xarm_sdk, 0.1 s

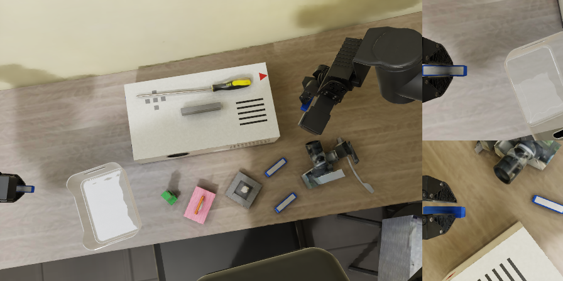R 412 -246 104, 0 1 -100, 62 79 0, 17. L 304 479 122, -2 -17 -98, -98 20 -1, 17. Camera 202 34 990, 16 -3 -99, -16 -99 0
right.set_servo_cartesian([411.5, -246.1, 104.1, 179.8, -0.3, 141.9])
right.set_gripper_position(133)
left.set_servo_cartesian([304.2, 479.2, 122.2, -179.4, -10.0, -101.5])
left.set_gripper_position(133)

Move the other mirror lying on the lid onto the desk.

right.set_servo_cartesian([416.8, -267.5, 97.7, 179.8, -0.3, 138.7])
right.set_gripper_position(0)
left.set_servo_cartesian([297.9, 498.1, 109.2, -179.8, -10.1, -98.0])
left.set_gripper_position(0)
